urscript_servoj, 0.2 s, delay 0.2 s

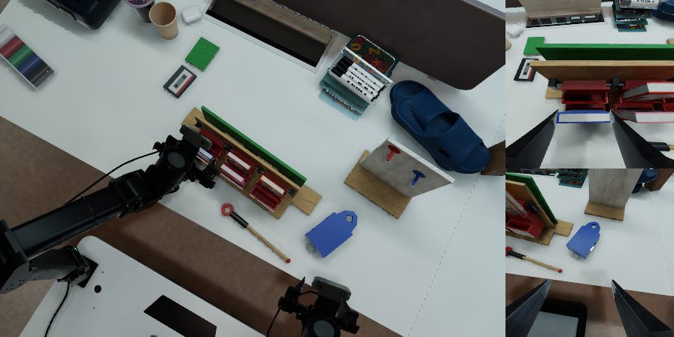R joints 16 44 36 -35 6 5, 256 -245 141, 70 11 -71, 15 -99 -1, 86. L joints -26 88 57 -13 -14 -11, 401 159 113, 71 -9 -70, -12 -99 0, 74. Camera 248 -73 1126, 17 10 -98, 48 -87 0
servoj([0.2840, 0.7741, 0.6332, -0.6132, 0.0992, 0.0894]) # right
rq_move(5) # right
servoj([-0.4476, 1.5338, 0.9962, -0.2247, -0.2401, -0.1994]) # left
rq_move(40) # left

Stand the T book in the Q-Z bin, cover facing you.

rq_move(1) # right
servoj([-0.5163, 1.3896, 0.9930, -0.3687, -0.2917, -0.2509]) # left
rq_move(38) # left
